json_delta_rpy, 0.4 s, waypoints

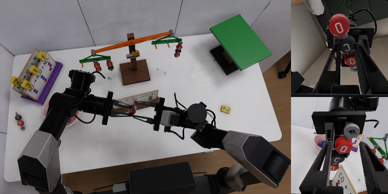R 267 17 279, 32 94 9, 88 -33 34, 37. L 271 43 257, -25 -93 -27, 87 -34 36, 23. Camera 84 16 944, 32 -5 -95, -15 -99 0

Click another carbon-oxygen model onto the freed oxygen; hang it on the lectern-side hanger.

{"right": {"position": {"x": 0.6, "y": 3.1, "z": -2.8}, "rotation": {"roll": -0.2, "pitch": 0.1, "yaw": 0.1}, "grip": 0.00}, "left": {"position": {"x": 2.3, "y": 1.7, "z": 0.0}, "rotation": {"roll": 0.1, "pitch": -0.2, "yaw": 0.4}, "grip": 0.00}}
